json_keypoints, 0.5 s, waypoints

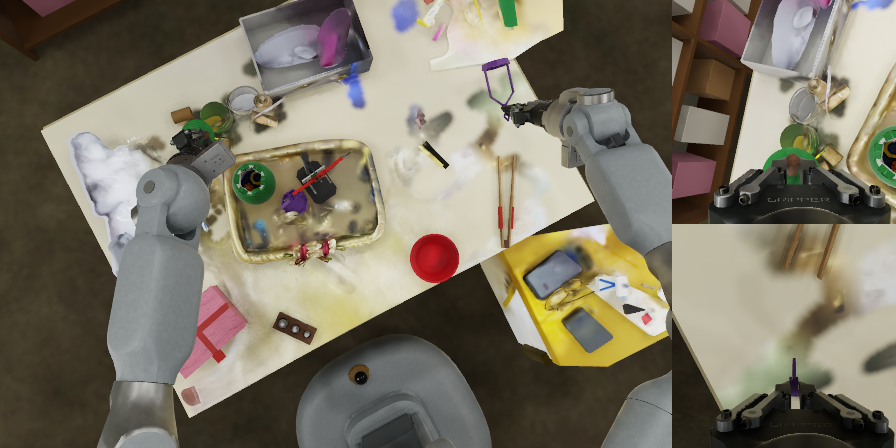R 583 -593 52, 42 7 -90, 21 96 18, 9. L 786 -1 238, 49 -20 -85, -87 -19 -46, 13. Camera 469 -108 1263, 5 -3 -100, -47 -88 0
{"right": {"points": [531.9, -602.4, 160.3, 579.7, -607.2, 49.4, 585.6, -579.7, 54.4]}, "left": {"points": [727.7, 22.3, 339.8, 772.0, -4.3, 230.2, 800.7, 1.9, 245.3]}}

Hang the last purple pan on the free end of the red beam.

{"right": {"points": [495.2, -541.1, 194.0, 551.5, -513.7, 91.1, 561.8, -500.7, 102.2]}, "left": {"points": [727.7, 22.1, 339.9, 777.8, -3.3, 233.4, 795.2, 0.4, 242.6]}}
